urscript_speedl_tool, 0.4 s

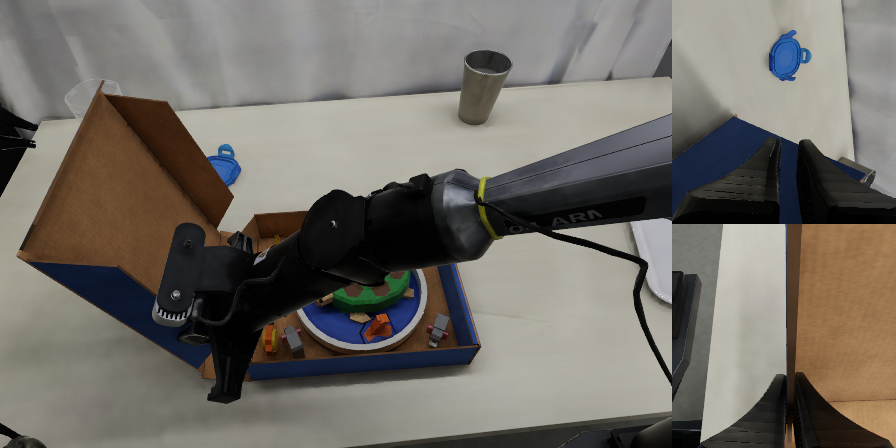R -153 404 185, -74 68 -3, -5 0 100, 2. L -323 265 334, 28 75 59, 23 -65 72, 10. Camera 548, -1 78 63, 100 2 0

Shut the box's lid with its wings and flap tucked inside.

speedl(in_tool([0.000, 0.000, 0.000, 0.00, 0.00, 0.00]), a=5) # right
rq_move(255) # right
speedl(in_tool([-0.047, -0.004, 0.050, -0.24, -0.24, -0.48]), a=5) # left
rq_move(232) # left
